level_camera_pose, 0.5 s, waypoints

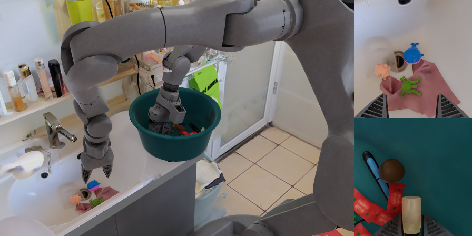R -85 841 1036, -26 95 -18, -77 -31 -55, 27. L -286 870 900, -18 94 28, 91 5 42, 67. Base. Camera 876, 0 57 82, 100 0 0
R479710509474595482423469445027 L428718475482594528591505542067 B500500500

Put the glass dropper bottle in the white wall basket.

R480709509475595483422470445018 L426685483481594528590505543069
